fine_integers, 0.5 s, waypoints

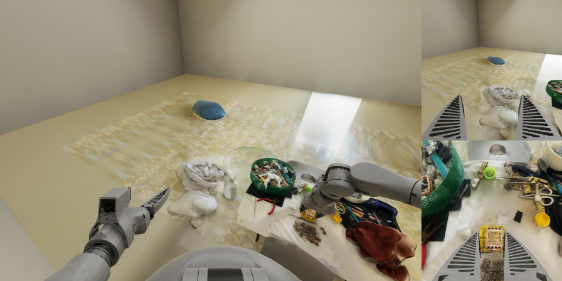R 498 -403 26, 28 -14 -95, -46 -89 0, 52. L 408 242 290, 93 -2 -36, -2 -100 0, 119. Base. Camera 38 26 737, 83 2 -56, 1 -100 -2
49790,-40276,2621,29472,-7236,4720,5156,40768,24182,28972,25783,-171,17730,11889,0,0,0

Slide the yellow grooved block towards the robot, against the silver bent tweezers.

49617,-40213,2832,29443,-7289,4669,6342,40768,24182,28966,25788,-170,17724,11889,0,0,-1
